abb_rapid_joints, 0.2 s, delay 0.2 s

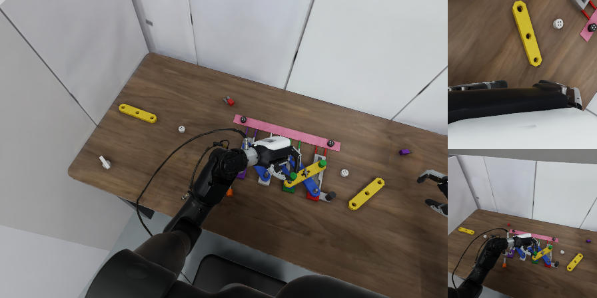R joints -3 -63 10 -11 -31 -9 11, 417 -348 135, 16 32 -94, 79 53 31, 43, tips -48 127 170, -44 186 167, -39 122 101, -55 121 97, -76 122 92. L joints -19 6 -10 -16 43 20 -61, 376 -7 90, -37 -68 -63, 84 -54 9, 17, tips 28 138 174, 26 172 173, 27 120 107, 46 120 106, 67 124 106. Camera 56 99 807, 42 13 -90, 31 -95 0
T_ROB_R: MoveAbsJ [-3.4,-63.1,9.8,-11.2,-30.5,-9.3,10.8], vmax, fine, tool0;
T_ROB_R: g_MoveTo 43.4;
T_ROB_R: Set_thumb [-48.0,126.8,170.3];
T_ROB_R: Set_index [-44.2,185.8,167.4];
T_ROB_R: Set_middle [-39.2,121.9,100.5];
T_ROB_R: Set_ring [-55.3,121.4,96.5];
T_ROB_R: Set_little [-76.0,121.6,91.6];
T_ROB_L: MoveAbsJ [-18.5,6.4,-9.6,-16.1,42.6,19.7,-60.6], vmax, fine, tool0;
T_ROB_L: g_MoveTo 17.2;
T_ROB_L: Set_thumb [27.7,137.9,173.6];
T_ROB_L: Set_index [25.9,172.0,172.6];
T_ROB_L: Set_middle [27.4,120.3,106.9];
T_ROB_L: Set_ring [46.2,119.6,106.3];
T_ROB_L: Set_little [66.5,124.0,105.7];

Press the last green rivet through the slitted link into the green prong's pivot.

T_ROB_R: g_MoveTo 43.5;
T_ROB_L: MoveAbsJ [-17.9,6.3,-9.4,-15.7,42.2,18.9,-59.9], vmax, fine, tool0;
T_ROB_L: g_MoveTo 0.0;
T_ROB_L: Set_thumb [27.8,137.7,173.7];
T_ROB_L: Set_index [25.9,171.9,172.6];
